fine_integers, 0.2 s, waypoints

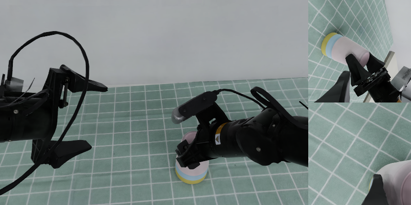R 335 -65 106, 46 32 -83, 57 -82 1, 61. L 299 120 253, 48 -66 -57, 49 -34 81, 100. Camera 29 6 575, 68 2 -74, -1 -100 -3
33537,-6490,10571,-27207,-8586,-8331,6117,29857,12025,25309,20024,8801,2436,9990

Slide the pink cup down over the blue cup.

33636,-6560,9886,-27221,-8589,-8208,9028,29827,12022,25311,20018,8785,2447,10040
